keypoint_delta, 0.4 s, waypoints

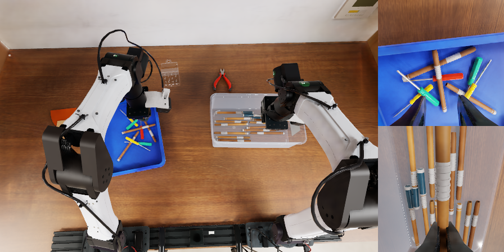R 261 686 294, -2 99 16, -1 16 -99, 7. L -145 681 306, 5 100 -7, 10 -7 -99, 29. Camera 794, 1 93 37, 100 -1 0

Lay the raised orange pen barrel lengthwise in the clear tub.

R499548508502507458502499472 L504559517513491475501503481
